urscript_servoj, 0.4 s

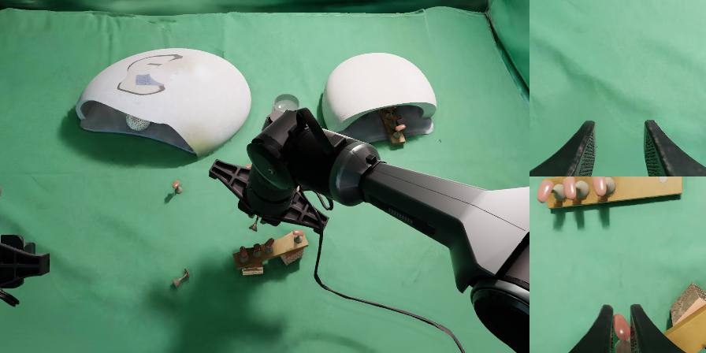R joints 44 112 -79 -1 49 69, 298 -8 68, 14 14 -98, -44 -88 -19, 10. L joints -16 52 -36 13 50 -18, 209 282 153, 50 0 -86, -2 -100 0, 30. Camera -1 -13 681, 50 0 -86, -1 -100 0
servoj([0.7622, 1.9571, -1.3828, -0.0179, 0.8617, 1.2064]) # right
rq_move(229) # right
servoj([-0.2749, 0.9048, -0.6236, 0.2333, 0.8814, -0.3104]) # left
rq_move(178) # left

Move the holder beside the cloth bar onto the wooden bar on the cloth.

servoj([0.7956, 1.8025, -1.1187, -0.2308, 0.5568, 1.0972]) # right
rq_move(240) # right
rq_move(179) # left
